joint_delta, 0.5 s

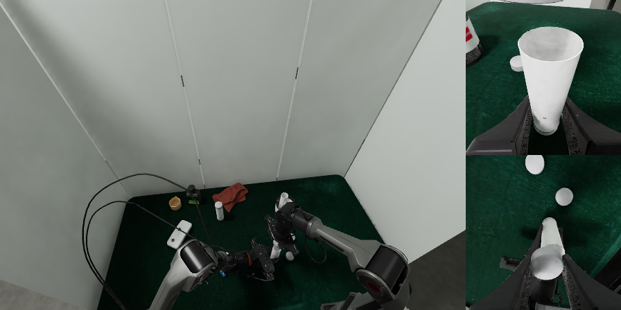R joints 37 92 -63 -1 64 99, 240 -138 157, 3 1 -100, -89 -46 -4, 34. L joints -54 130 -53 27 -49 -9, 230 -135 47, 24 -87 -43, -96 -27 0, 31. Camera -80 37 975, 70 -4 -71, -8 -100 -3

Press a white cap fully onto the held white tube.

R508504512505512532466 L500500500500500500469
